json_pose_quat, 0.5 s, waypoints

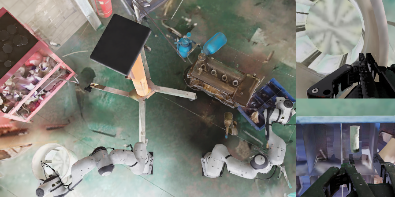R 411 -804 178, -1 0 -100, -65 76 1, 37. L -191 990 297, 19 7 -98, -85 -48 -20, 8. Camera 1 7 2567, 21 10 -97, 2 -99 -10
{"right": {"position": [0.411, -0.804, 0.178], "rotation": [0.004, 0.346, -0.938, -0.002], "gripper": 0.037}, "left": {"position": [-0.191, 0.990, 0.297], "rotation": [0.080, -0.859, 0.502, -0.063], "gripper": 0.008}}

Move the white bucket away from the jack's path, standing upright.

{"left": {"position": [-0.207, 1.001, 0.283], "rotation": [0.077, -0.861, 0.498, -0.065], "gripper": 0.000}}
